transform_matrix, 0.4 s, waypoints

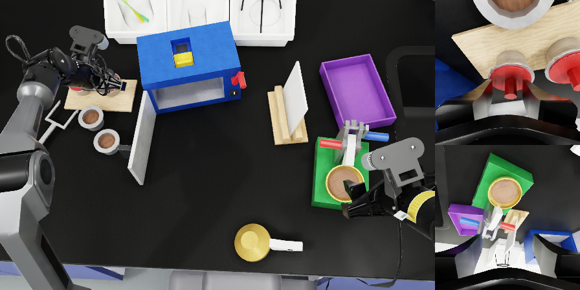R 233 -209 193, 58 22 -79, -36 93 0, 70. L 519 335 58, 47 -16 -87, 31 95 0, 37. Camera 0 3 845, 41 7 -91, 5 -100 -5
right matrix: -0.732 -0.363 0.576 0.233 -0.288 0.932 0.221 -0.209 -0.617 -0.004 -0.787 0.193; gripper: 0.070
left matrix: -0.827 0.314 0.467 0.519 0.271 0.949 -0.159 0.335 -0.493 -0.004 -0.870 0.058; gripper: 0.037

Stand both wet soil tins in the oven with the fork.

right matrix: -0.733 -0.363 0.575 0.233 -0.287 0.932 0.222 -0.209 -0.617 -0.002 -0.787 0.193
left matrix: -0.823 0.343 0.453 0.472 0.299 0.939 -0.167 0.378 -0.483 -0.002 -0.876 0.090; gripper: 0.038
